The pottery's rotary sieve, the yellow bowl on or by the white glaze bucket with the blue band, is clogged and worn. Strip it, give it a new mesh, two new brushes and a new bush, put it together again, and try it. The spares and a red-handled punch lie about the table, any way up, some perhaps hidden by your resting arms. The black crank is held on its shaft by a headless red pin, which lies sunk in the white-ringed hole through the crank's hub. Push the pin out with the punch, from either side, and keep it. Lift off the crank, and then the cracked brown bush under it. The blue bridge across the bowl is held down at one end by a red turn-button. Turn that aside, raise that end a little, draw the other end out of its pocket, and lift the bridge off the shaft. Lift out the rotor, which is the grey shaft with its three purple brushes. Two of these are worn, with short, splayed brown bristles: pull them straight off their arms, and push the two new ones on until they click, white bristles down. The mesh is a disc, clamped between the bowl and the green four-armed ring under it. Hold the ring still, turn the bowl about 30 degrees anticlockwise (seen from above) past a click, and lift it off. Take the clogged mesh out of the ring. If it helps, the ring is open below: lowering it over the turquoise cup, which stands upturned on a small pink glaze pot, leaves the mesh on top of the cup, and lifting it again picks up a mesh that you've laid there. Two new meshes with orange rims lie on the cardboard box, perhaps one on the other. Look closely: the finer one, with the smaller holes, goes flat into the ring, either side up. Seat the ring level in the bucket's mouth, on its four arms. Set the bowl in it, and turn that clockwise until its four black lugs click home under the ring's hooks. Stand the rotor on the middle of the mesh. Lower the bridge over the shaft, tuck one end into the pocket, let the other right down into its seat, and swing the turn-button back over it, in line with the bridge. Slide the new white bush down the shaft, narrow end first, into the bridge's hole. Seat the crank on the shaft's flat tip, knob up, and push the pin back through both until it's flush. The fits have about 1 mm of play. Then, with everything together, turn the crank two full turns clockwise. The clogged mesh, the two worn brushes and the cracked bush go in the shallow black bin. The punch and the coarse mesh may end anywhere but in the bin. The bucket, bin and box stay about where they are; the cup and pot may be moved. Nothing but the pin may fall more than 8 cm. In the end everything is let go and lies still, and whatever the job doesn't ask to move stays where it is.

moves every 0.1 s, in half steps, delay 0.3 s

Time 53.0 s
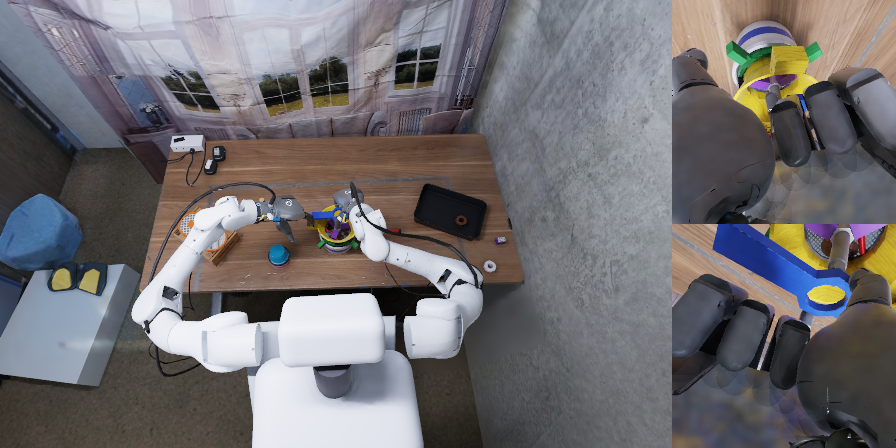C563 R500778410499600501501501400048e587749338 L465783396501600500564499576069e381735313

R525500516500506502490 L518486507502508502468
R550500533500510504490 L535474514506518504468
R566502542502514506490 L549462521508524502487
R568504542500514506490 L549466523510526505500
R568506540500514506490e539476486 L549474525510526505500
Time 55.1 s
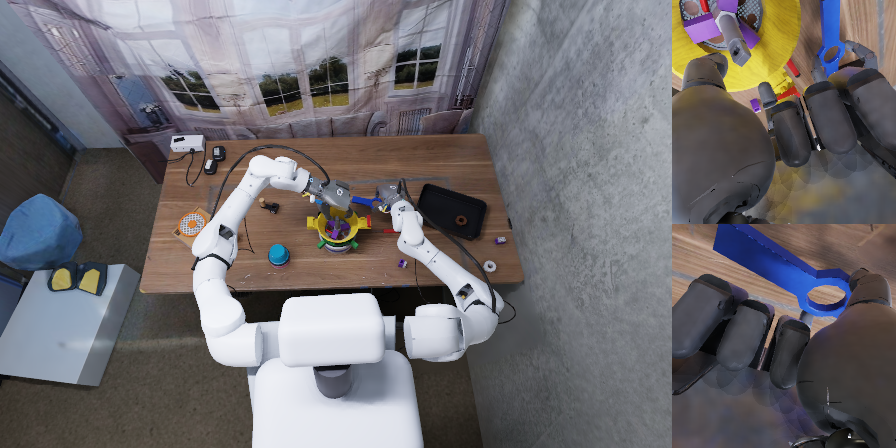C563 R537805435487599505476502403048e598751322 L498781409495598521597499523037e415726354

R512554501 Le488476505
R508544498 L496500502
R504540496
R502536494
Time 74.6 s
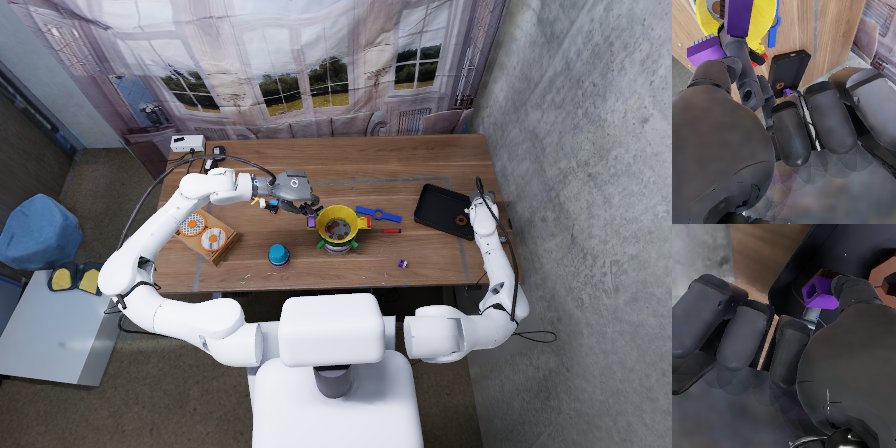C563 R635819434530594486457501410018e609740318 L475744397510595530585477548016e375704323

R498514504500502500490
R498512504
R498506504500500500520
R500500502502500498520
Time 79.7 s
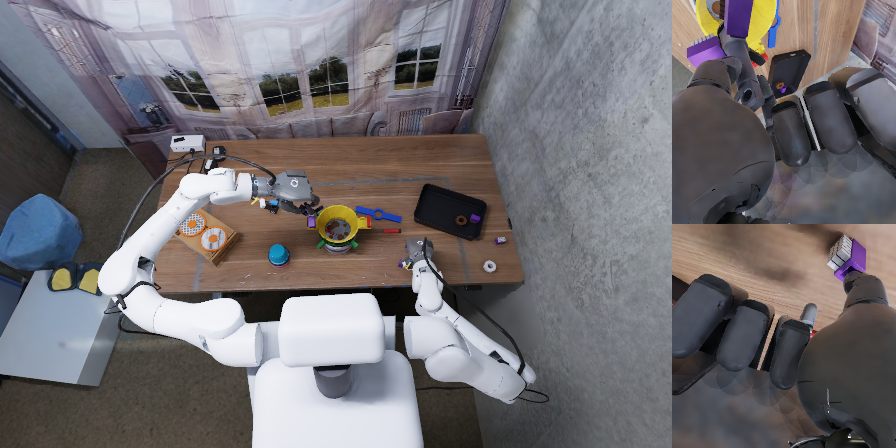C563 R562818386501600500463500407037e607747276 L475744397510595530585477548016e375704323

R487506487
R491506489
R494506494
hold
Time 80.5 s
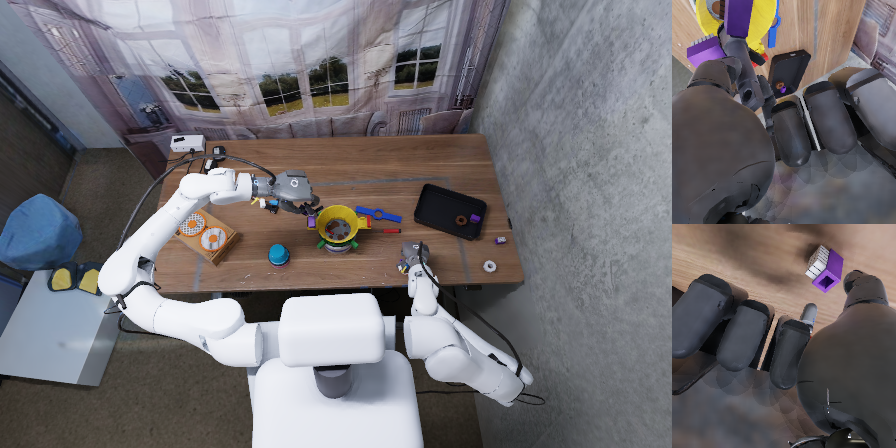C563 R559819383500600500463500407037e606748274 L475744397510595530585477548016e375704323

R506530502502494500500
R508536500
R506536496
R502532496
R500528498
R498516498498498500461
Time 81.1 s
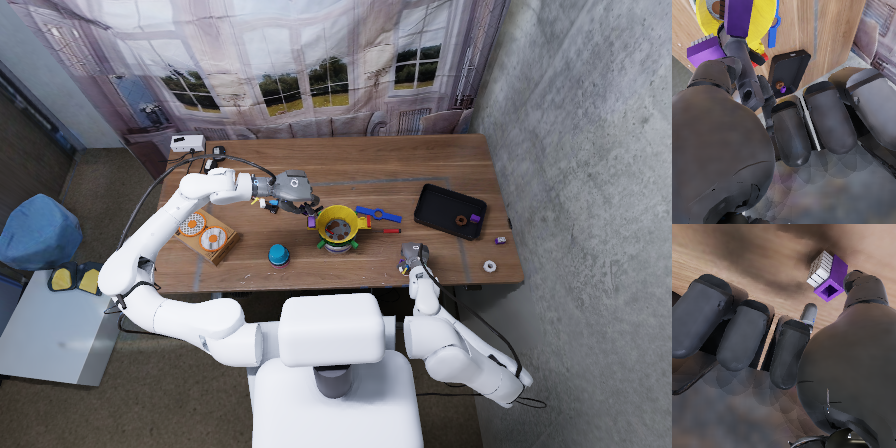C563 R560824384500600501465501406037e605749274 L475744397510595530585477548016e375704323

R498506498498498500461
R500500500500500500486
R500502500500500500486
R500502500500500500486
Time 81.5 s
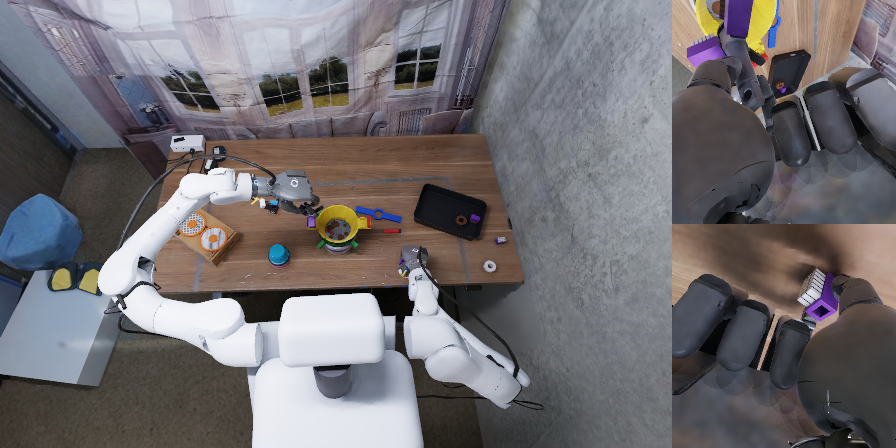C563 R560828384500600501465501406017e604750273 L475744397510595530585477548016e375704323

R500490500
R500480500
R500462500
R502452500
R500468500
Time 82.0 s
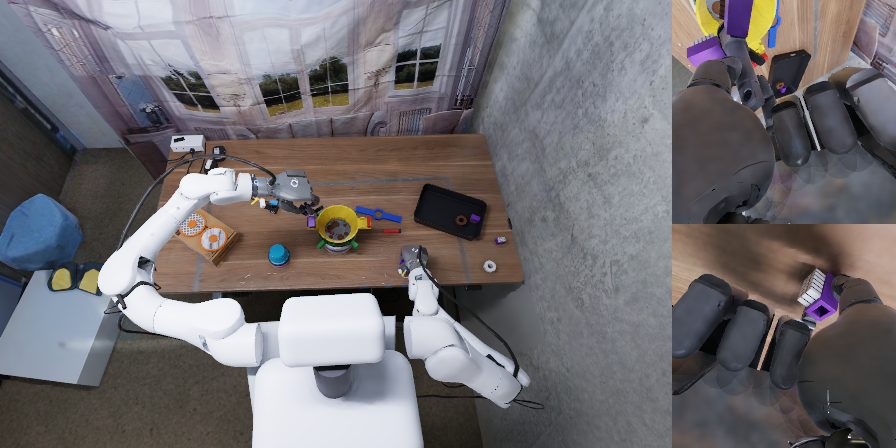C563 R560827384500600500466500406017e605749274 L475744397510595530585477548016e375704323

R500486502
hold
hold
hold
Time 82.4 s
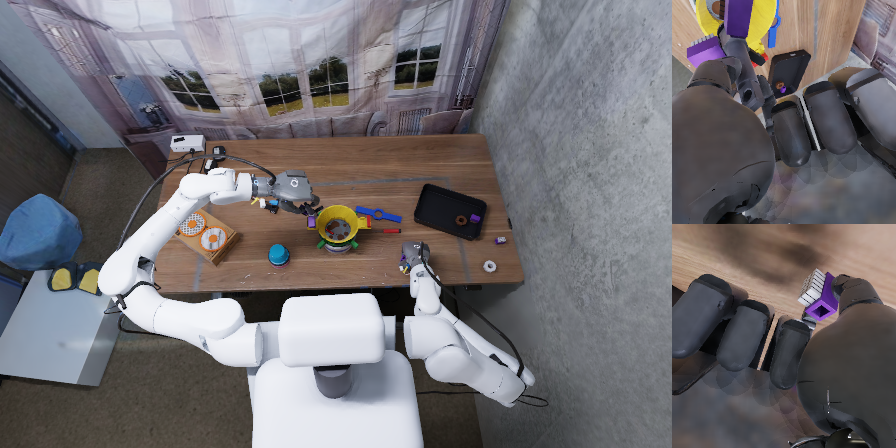C563 R560821384500600501466501406017e607747274 L475744397510595530585477548016e375704323

R486474503500492508490 L508500494501502490490
R472448506497486516490 L517500489503504482490
R469428516501484516490 L519506485505504478490
R483448515501490510490 L513506487503504486490
R481452511499490512490 L513506487501504486490
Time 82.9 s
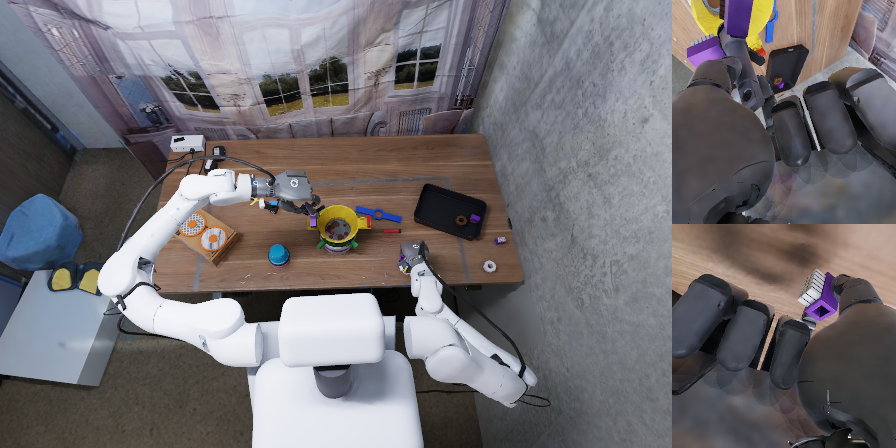C563 R557818384495600499469497405017e608746274 L476743397514594531584472547016e375704322

R471446510497486516490 L517502487503504480490
R469430518501484516490 L519506485503504476490
R483448515503490510490 L513508489503502486490
R483448515501490510490 L513506487503502486490e501526486
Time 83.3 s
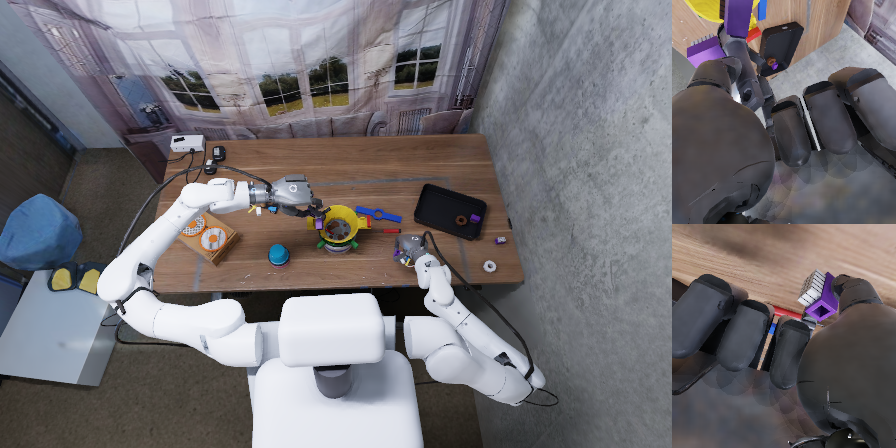C563 R551808385485599496478493403017e610743274 L480744394527591533581460543016e374706319

R471442512499488516490 L519500487505504480490e501532486
R469430520501486518490 L523504483503504476490
R483450519501490512490 L515506489501502484490
R485452519501490510490 L515506489501502484490
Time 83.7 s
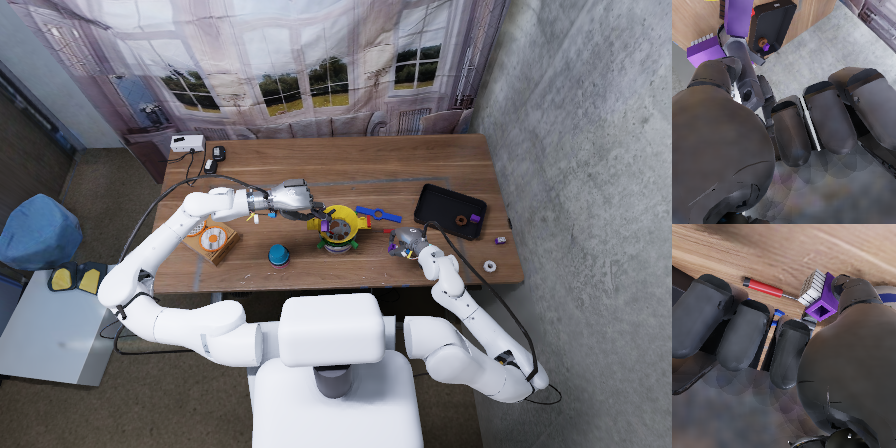C563 R545798387476597493488490401017e612741276 L483744392538585535577449539016e373710316

R473444514499488516490 L519502487503504480490
R469430520501486518490 L523504483503504476490
R483450519501492512490 L515506489503502484490
R483450519501492510490 L506506494e506524496
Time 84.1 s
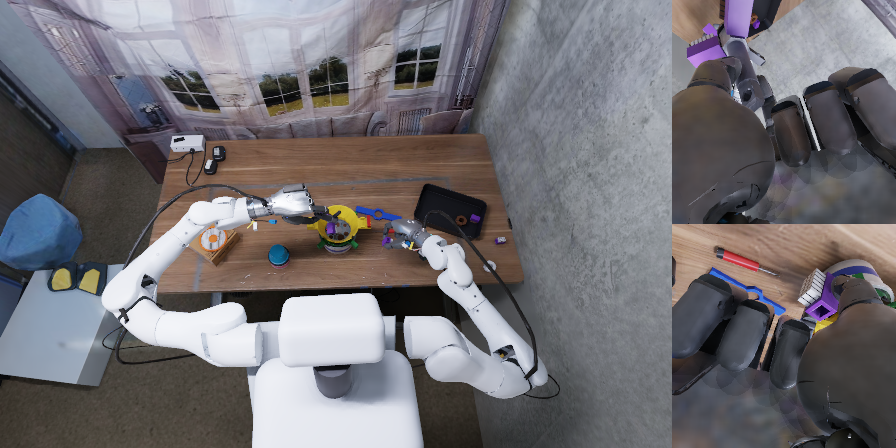C563 R539788388466594489498488401017e612742279 L486744390550578536570438536016e374714315

R473444514499486516490 Le504518498
R467432520501484518490
R483452519501492510490
R479452517501490512490
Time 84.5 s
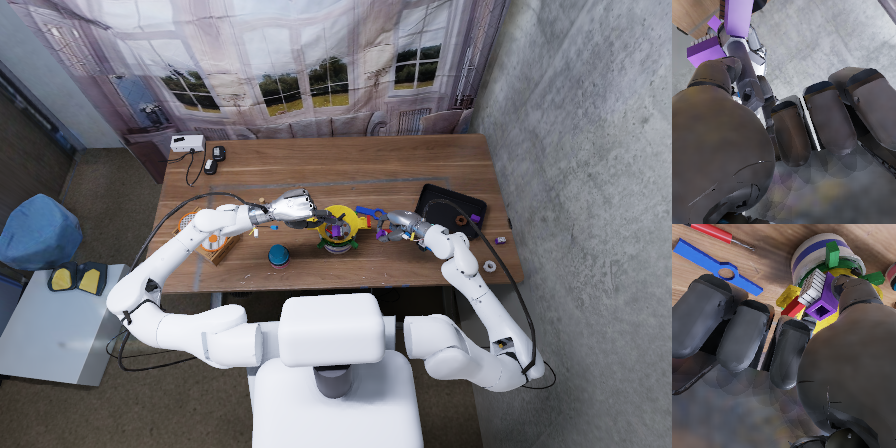C563 R533777390458589485508487401017e612743285 L488745388557573537565432534016e374718314

R469444512499486516490
R467434518499484518490
R479454515501490512490
R479454517501490512490 Le504514500
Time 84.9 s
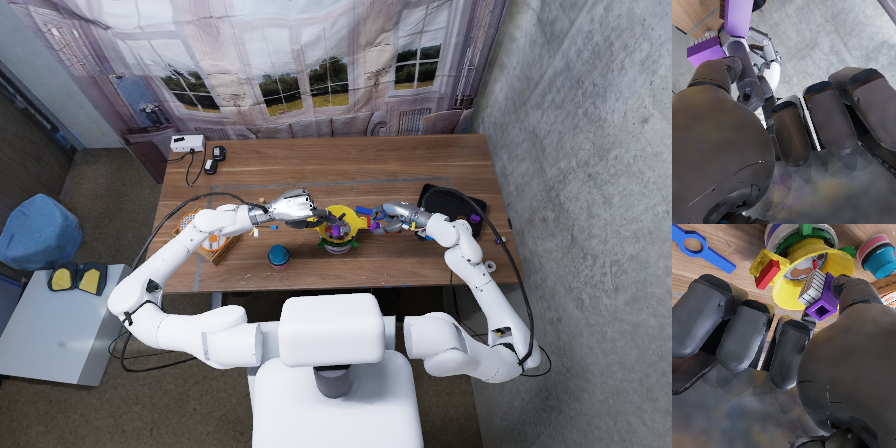C563 R528767392450584480518487402017e612743292 L488745388557573537565432534016e374719313

R469444512497486516490e497494548 Le504516498
R465432518499486518490e495494556
R477454515501490512490
R477460511501490512490
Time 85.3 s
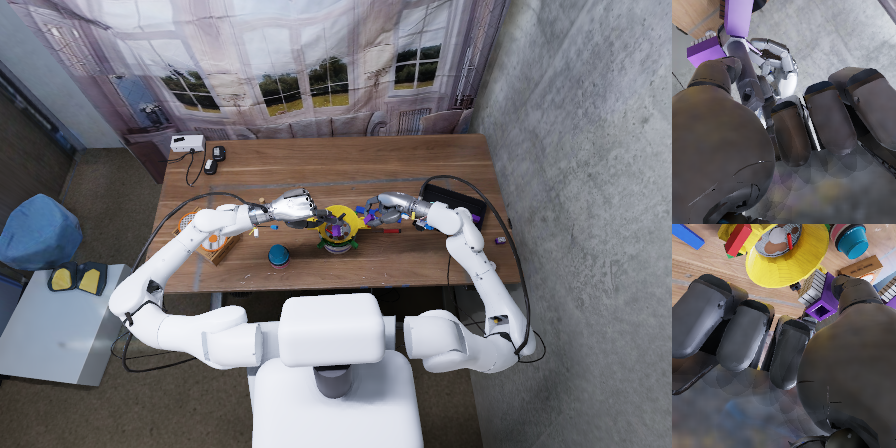C563 R522757394444578474528488405017e611744300 L489745388557573537565432534016e375720313

R471458508499490512490
R471456510499490512490
R477464509499492510490
R483472509499492510490
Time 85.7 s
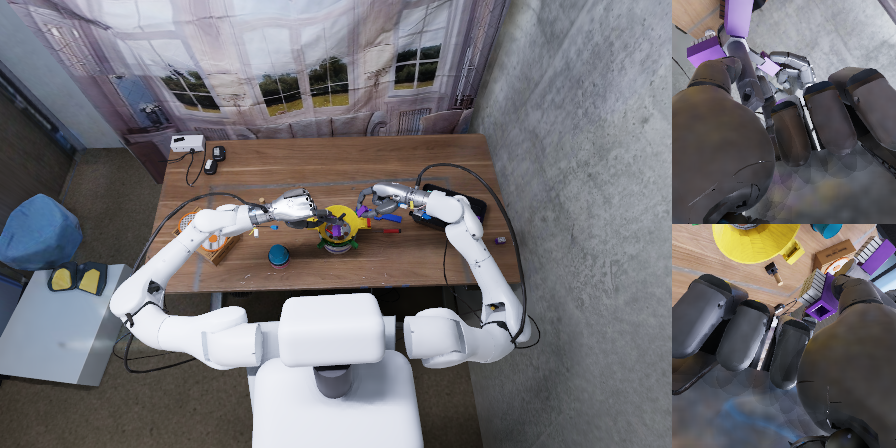C563 R517747396439573469536491407017e610744308 L489745388558573537565432534016e375721313

R490482505500496506490 Le504514500
R490496501 Le506516498
R488504495
R484508493
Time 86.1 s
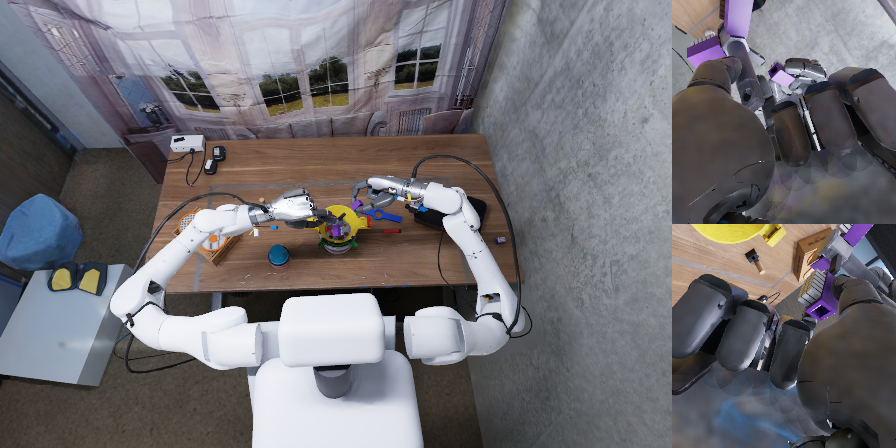C563 R513741397436568465542493410017e608744313 L488745388557573537565432534016e375721313

R486510493
R486510493500498502490
R486510493
R490508495
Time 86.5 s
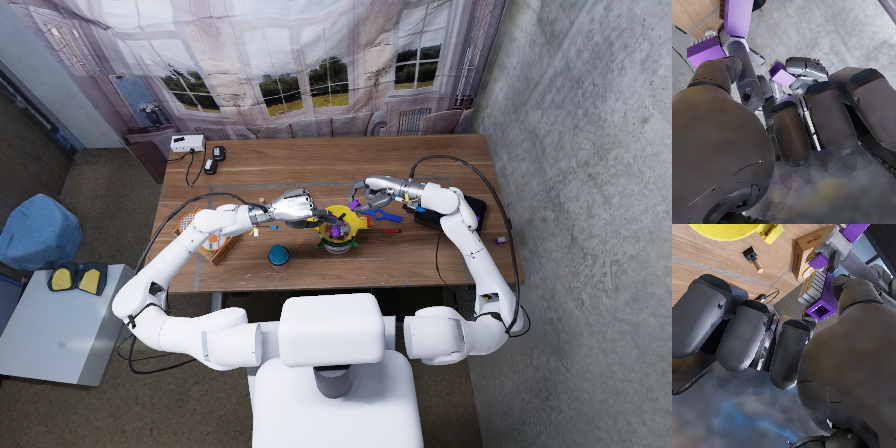C563 R511742397436568465542493410017e607745314 L489745388557573537565432534016e375723313

R494504498
Le504510500
Le504510500
hold
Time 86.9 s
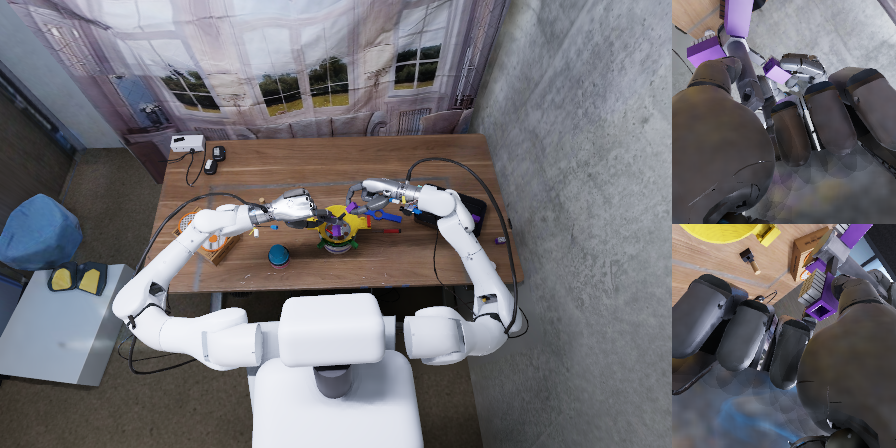C563 R509743396436568464543493410017e606746313 L489745388557573537565432534016e376723313

hold
hold
R494504498500502500490
R490506497500506500490
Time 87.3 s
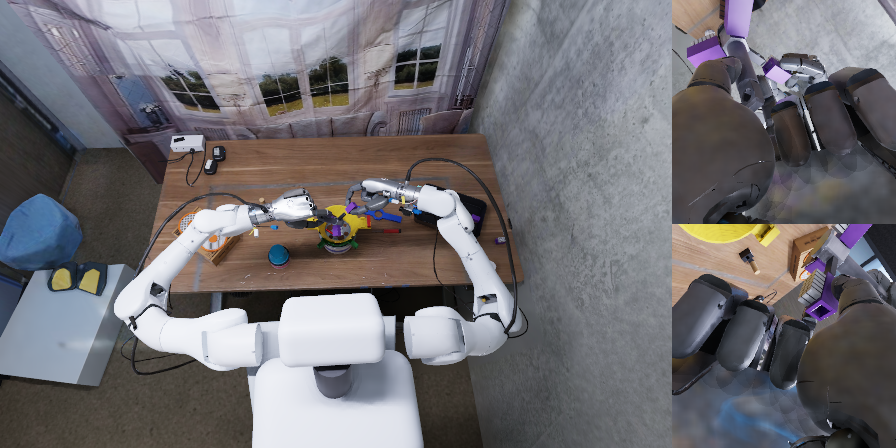C563 R508743396436568464543493410017e606746313 L489745388557573537565432534016e376724312

R492506496
R494504496
R496504498
R496504498
R496506498
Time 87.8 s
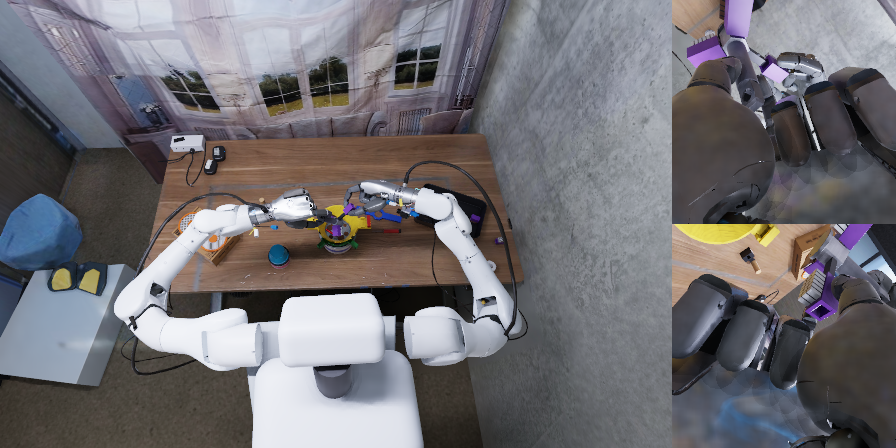C563 R507744395435568466541493409017e606746312 L489745388557573537565432534016e376724312

R494506498
R494506496
R494506496
R494506496
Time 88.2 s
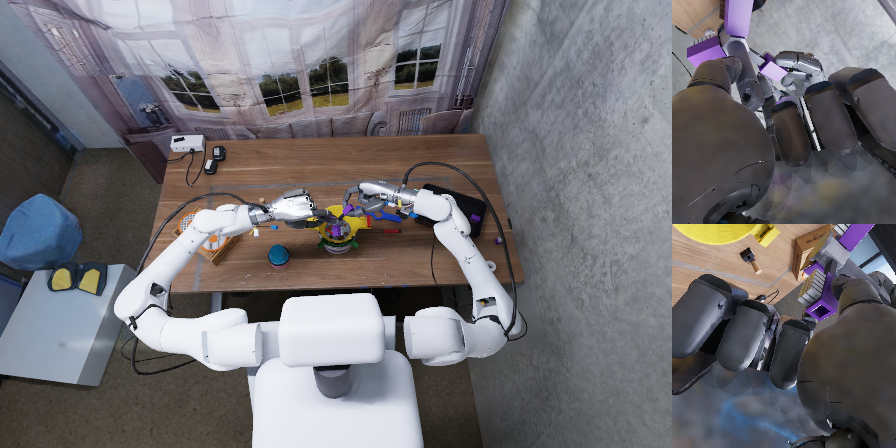C563 R506745395435568466540493409017e606747311 L489745388557573537565432534016e376724312

R496504498
hold
hold
hold
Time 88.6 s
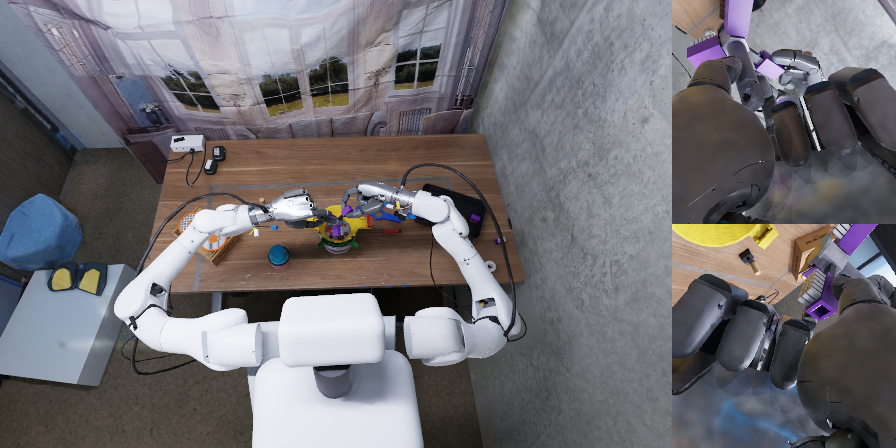C563 R505746394435568466541493409017e606747311 L489745388557573537565432534016e376724312

R496504498
R494508498
R490510493
R490512493
R488512491
R486512491
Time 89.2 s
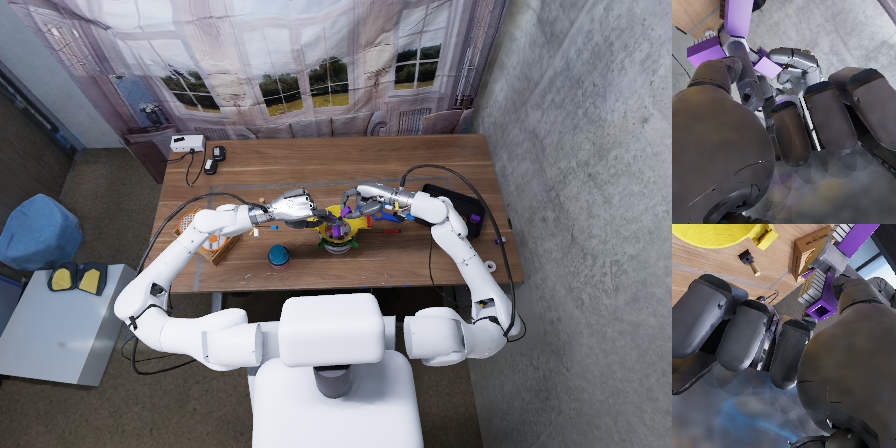C563 R504747394435568466540494409017e606748311 L488745388557573537565432534016e376724312

R492508494
R492508494
R490508493
R492508494
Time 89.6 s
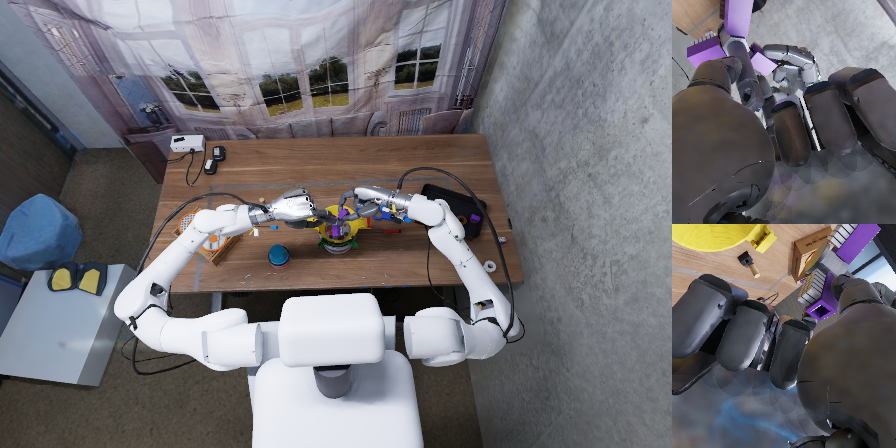C563 R502749393435568466540493409017e605748310 L488745388557573537565432534016e376724312

R496504496
hold
hold
hold
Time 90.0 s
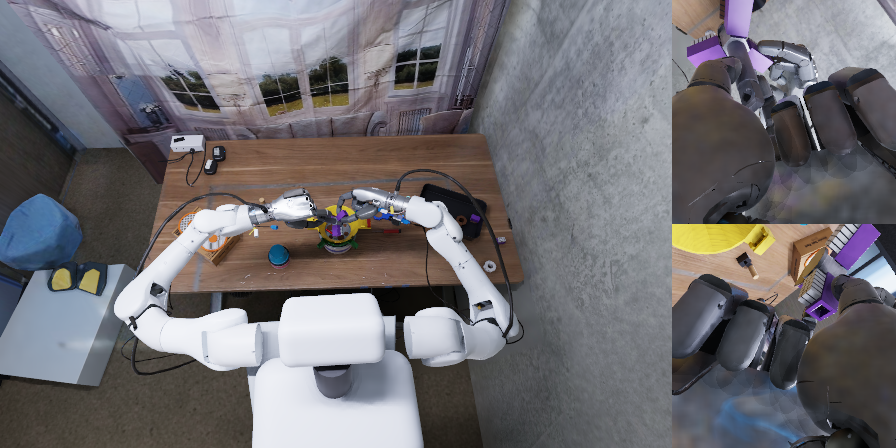C563 R501750392435568466540494409017e605749310 L488745388557573537565432534016e376724312

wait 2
R498502498500500500518
R498502498500500500518
R498500498500500500515
R502498502
R504498504
R504498504
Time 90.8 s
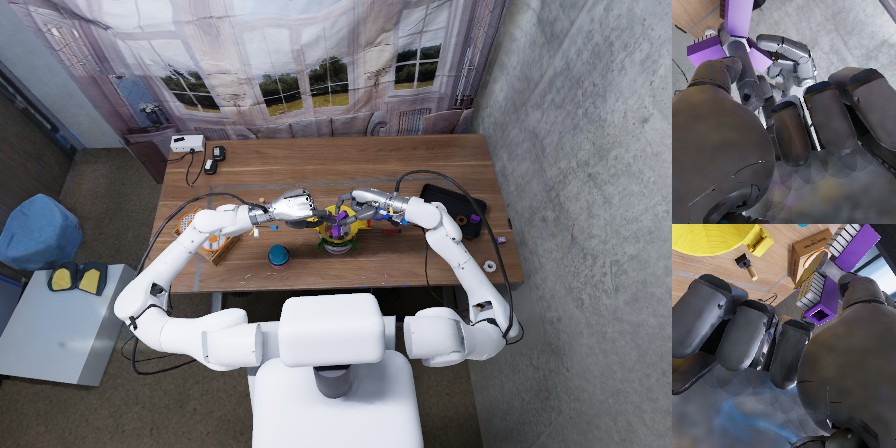C563 R501750392435568466541493409029e605749309 L489745387558573537565432534016e376724312

R502498504
R517482511
R533466518
R548452529
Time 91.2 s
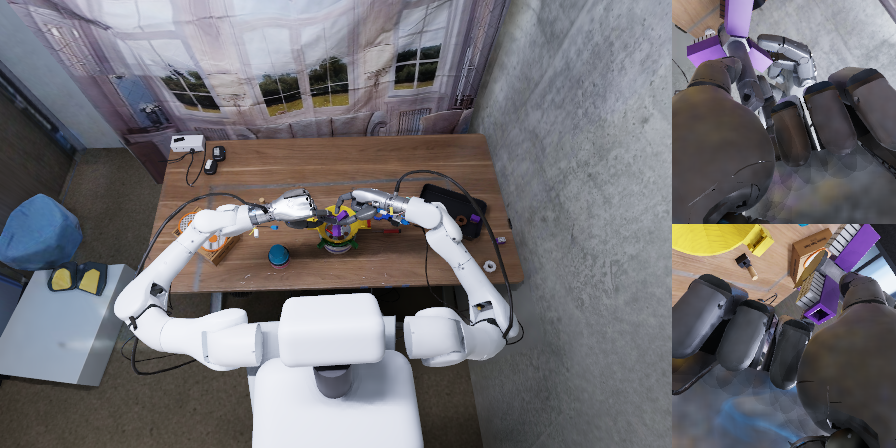C563 R501750392435568466540493409030e605749310 L489745387558573537565432534016e376724312

R552446533
R535464524
R513484513
hold
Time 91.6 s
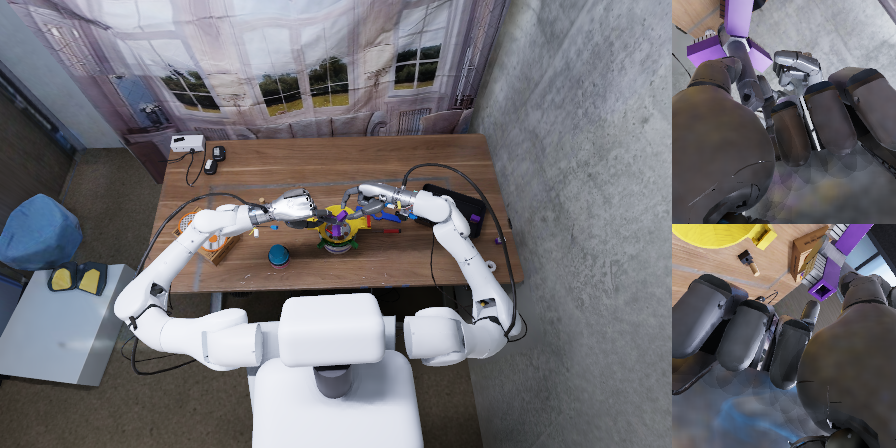C563 R507744394435567465541493409030e606747311 L489745388558573537565432534016e376724312

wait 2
R510526493506506496500 L483512509494490502490
R521554485514514493500 L467524518490478503490
R523562477512516493500 L463530514490478503490
R522564473512516493500 L465532508488478503490
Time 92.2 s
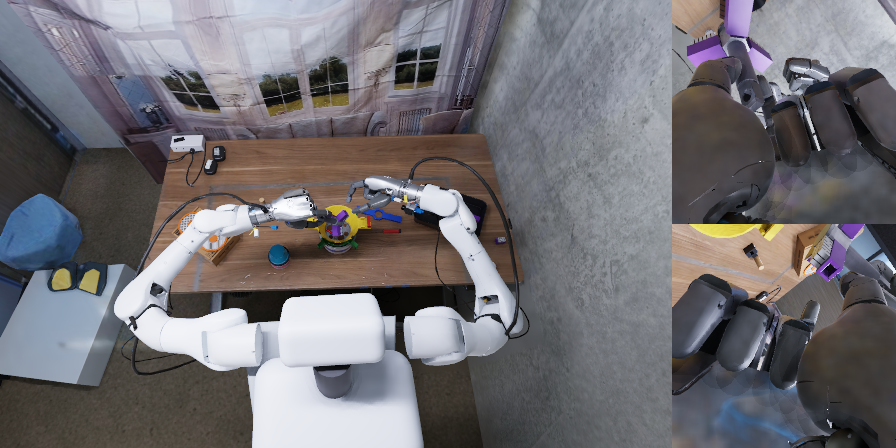C563 R510741397434568468539495408030e607745311 L488745388557573537564432535016e376724312

R523566475515518491500 L463532512488476503490
R522562473512516493500 L465532510490478505490e492494463
R520564473510518495500 L463534510488478505490e494496462
R519570477510524493500 L461534514486474501490
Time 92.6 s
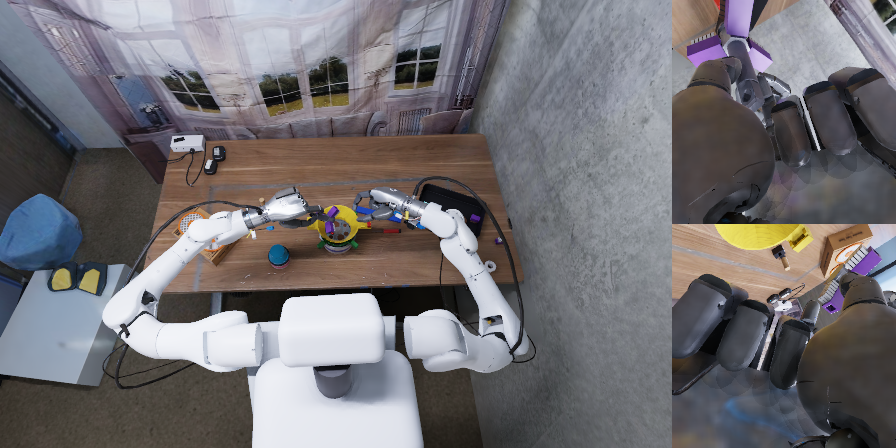C563 R515753395436575484528504404030e608748297 L481750393550577541558436550016e373720305

R511558477506518494500 L467530510488480501490
R505556478502522498500 L463536510488478503490
R507562488504532498500 L455538517486470505490
R497568484498534500500 L449544519484466507490e496476472
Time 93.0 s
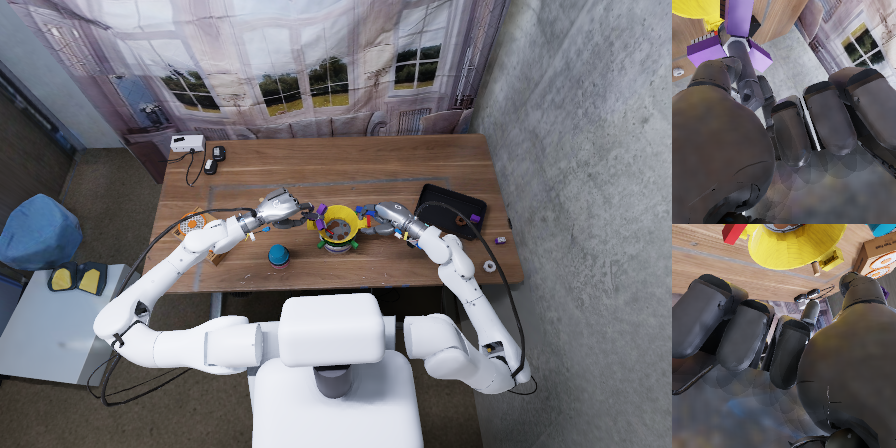C563 R519765392439579500515511402030e606750280 L474755397541581542549442564016e371716298

R489564483494534502500 L451546515482468507490e500492472
R485554489494534502500 L453544515482466503490
R483550491494534504500 L453544517484466503490
R478544495492534506500 L455544515484468505490
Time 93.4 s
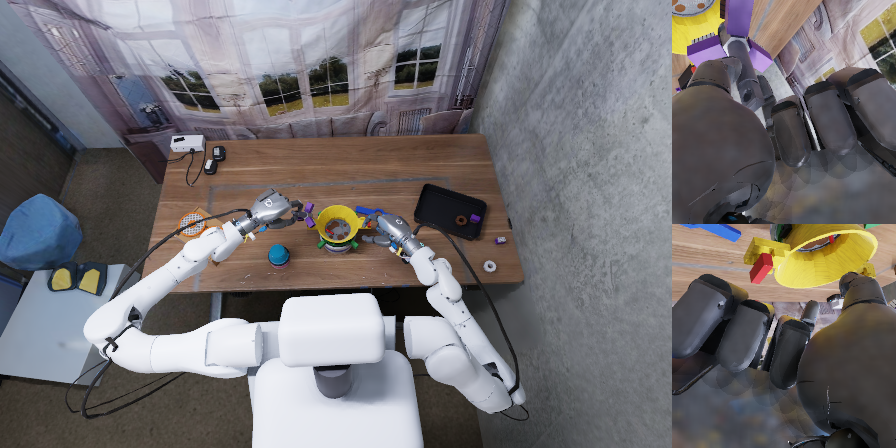C563 R522777391443581516493514401030e600752268 L464762402529586542535450579016e370711294

R476544497492534508500 L455542517484468503490e505546478
R474538500494534508500 L455538521484468503490e511570477
R474540502492534508500 L455536523484466499490
R474542502492534508500 L456532527486466501490
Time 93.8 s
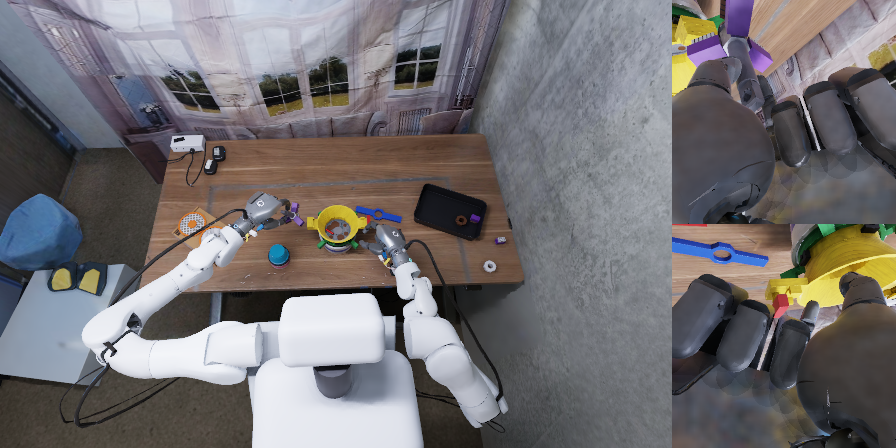C563 R521787391448581527467510406030e589757261 L453771407516592537516461591016e370712291

R474540504492534506500 L458534528486466501490e522572503
R476544505492534506500e411528513 L460536526486466501490e527576510
R476542505492534506500 L462536526486466499490
R482526503494520504500 L462538528486468501490
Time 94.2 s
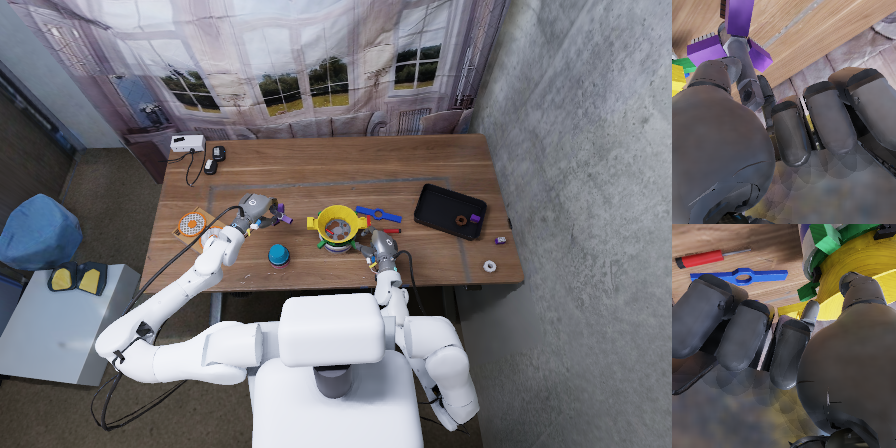C563 R519795393454581536444505417030e573764260 L441780412505596528493472596016e373724289

R486508501 L460540530486468501490
L479524519490480499490
L481526519490480499490
L464536526488474503490
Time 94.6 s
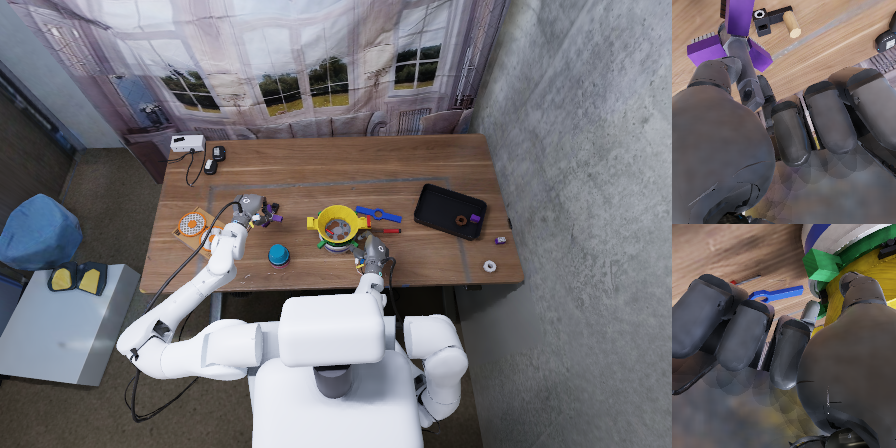C563 R515801393458582540430499428030e559768262 L431788417497598518470482594016e378736293

L475530519492480502490
L479528521492480502490
L465538524488474503490
L475532521490480501490
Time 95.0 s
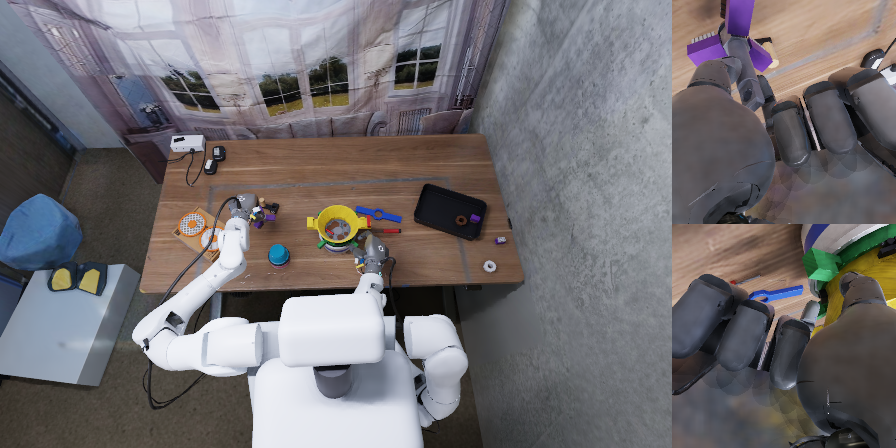C563 R515801393458582540430499429030e559768262 L424794421493599509455489588016e382742300

L479528521492482502490
L471530520492478504490
L473532520490480501490
L485530515494486502490
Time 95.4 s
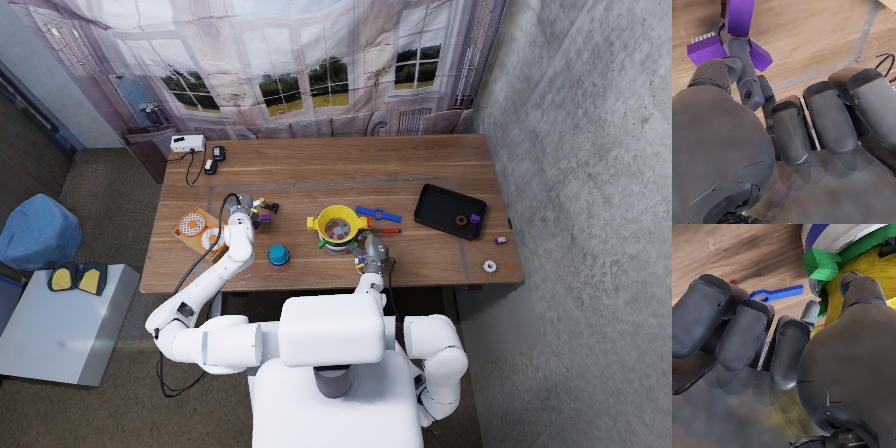C563 R515801393458582540430499429030e559768262 L418801424491600501442494581016e387746307

L489526511496490502490
L494526506496494500490
L496520506
L494516506498496502490
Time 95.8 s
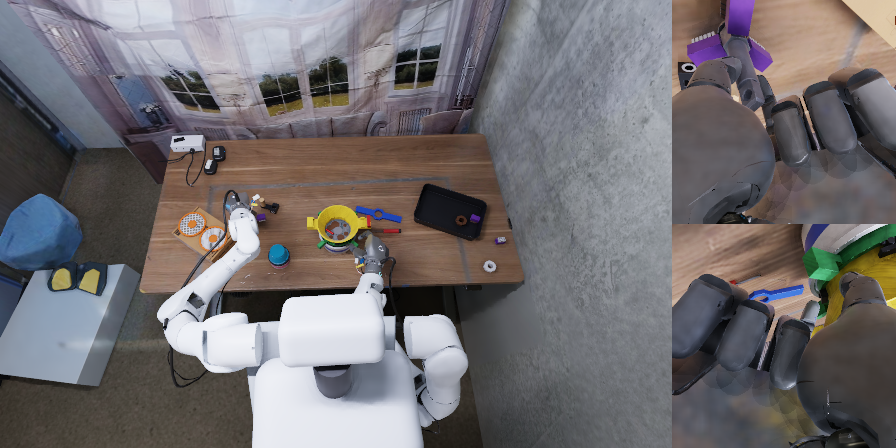C563 R515801393458582540430499429030e559768262 L413807427489599495432497573016e391748314

L496512504e516514501
L500512502e514516497
L502516500
L500520498
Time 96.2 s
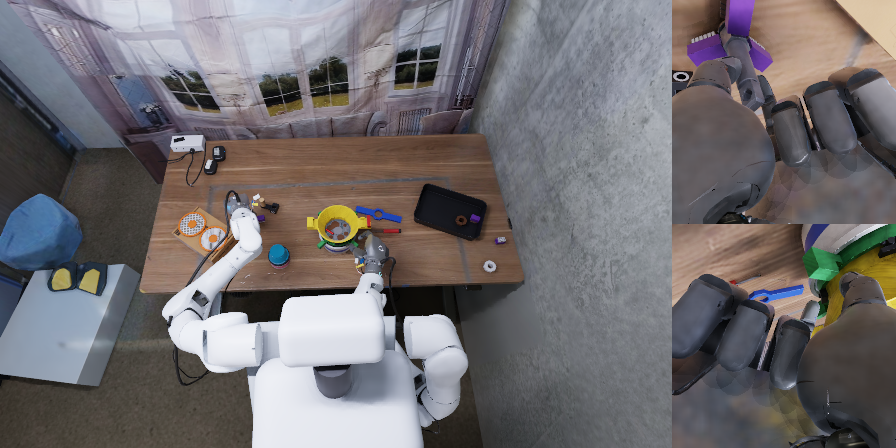C563 R515801393458582540430499429030e559768262 L411811428489599492430498571016e394750315

L500512500
L500506498500500500520
L500500500500500500520
L500500498500500500514
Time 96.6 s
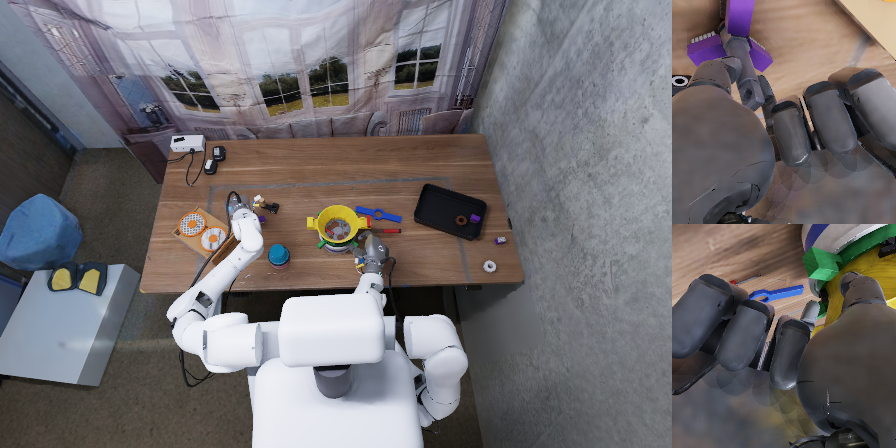C563 R516801393458582540430499429030e559768262 L412813428489599492430498571016e396752315

hold
hold
hold
hold
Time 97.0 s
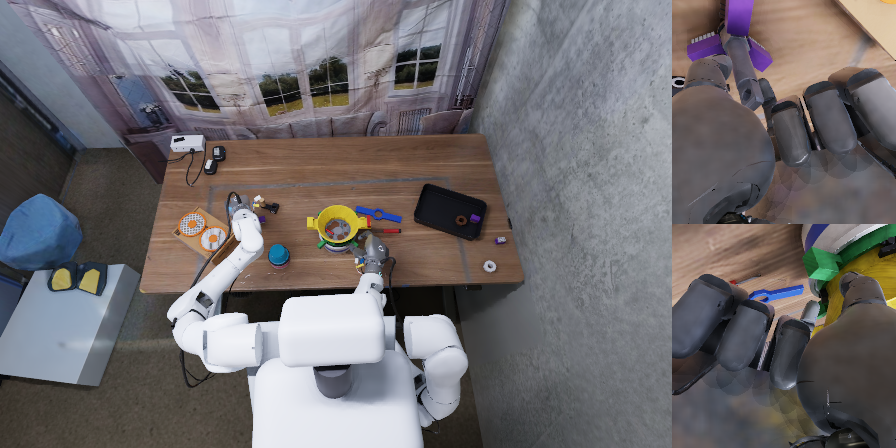C563 R516801393458582540430499429030e559768262 L411813428489599492429498571030e396752315

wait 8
L500472502
L502444506
L509420511504504500500
L518416507504508498500
L545422493506518492527
L565422484509526484527
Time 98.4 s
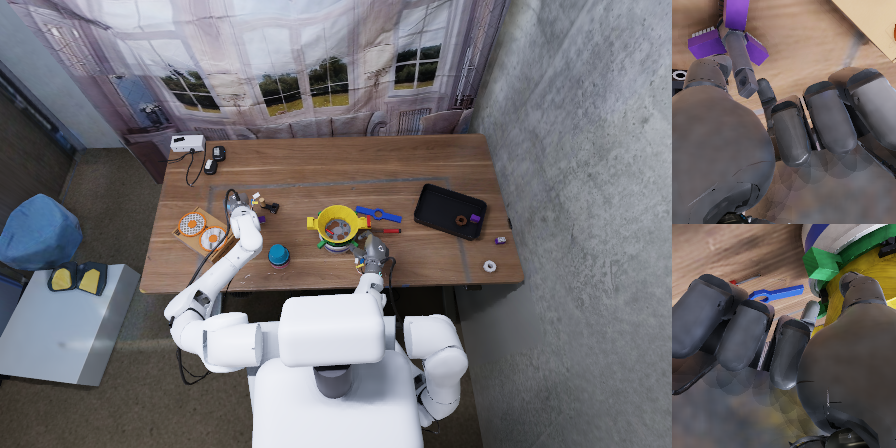C563 R516801393459582540430499429030e559768262 L412807428489599491429499571030e394750315

L569440478509526484514
L559454477507522486500
L551470481505518488500
L551476481507520486500
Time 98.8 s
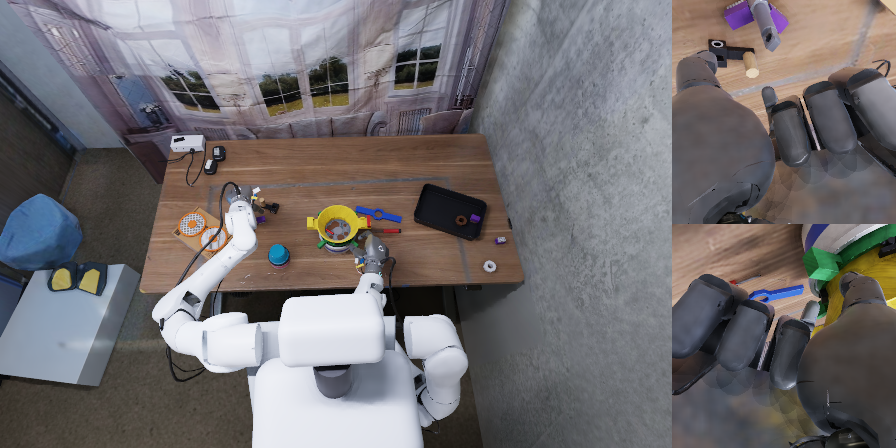C563 R516801393459582540430499429030e559768262 L422793426496600496439501579055e389745313

L559482479507524484500
L545488481505518488500
L545494483505518488500
L559496479505522486500
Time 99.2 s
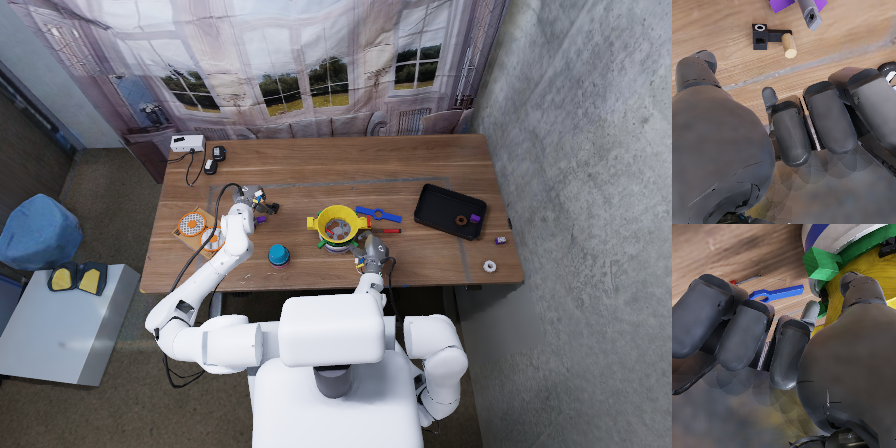C563 R516801393459582540430499429030e559768262 L434787422506600500452503588055e386745307

L547500481505518488500
L549500483505518488500
L559502479505522484500
L547502483505516488500
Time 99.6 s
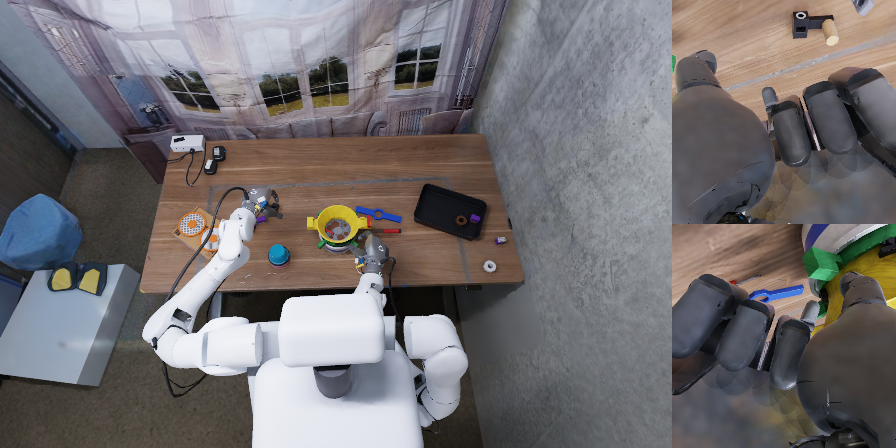C563 R516801393459582540430499429030e559768262 L444785418515599502465503594055e385746302

L541504484505514488500
L549502483505518486500
L549504483503518488500
L525504491500510494500
